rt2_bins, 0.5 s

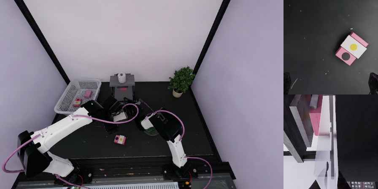R 445 29 150, 86 50 1, 1 1 -100, 8. L 231 78 170, 18 -21 -96, -92 -38 -9, 80. Camera -113 -54 847, 65 -4 -76, -4 -100 2

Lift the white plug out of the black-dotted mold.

0 128 128 128 128 128 128 246 116 122 85 136 140 62 32
